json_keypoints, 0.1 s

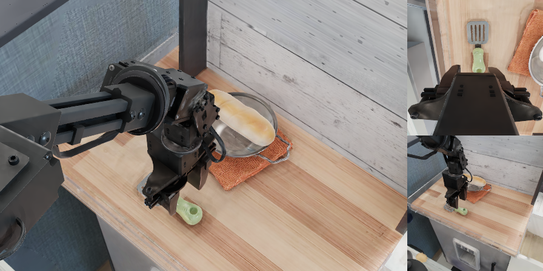R 250 61 63, -2 0 -100, 100 3 -2, 38. Camera 30 -173 624, 42 39 -82, 68 -74 0
{"arm": {"points": [253.3, 60.8, 183.4, 221.4, 60.1, 64.2, 279.6, 62.0, 62.8]}}

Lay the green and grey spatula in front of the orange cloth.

{"arm": {"points": [241.0, 59.3, 237.0, 203.1, 59.2, 117.0, 279.0, 61.0, 117.0]}}
